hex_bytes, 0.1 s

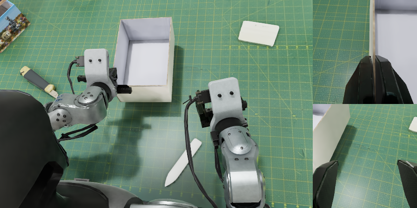R 27 537 266, -17 41 90, 99 6 15, 54. L -210 574 365, 5 55 84, 100 3 -7, 2. Camera 694, -16 90 41, 98 17 0

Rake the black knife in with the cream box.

82A79389E7AA7C480371D7CA7FE82880E80C800FFF
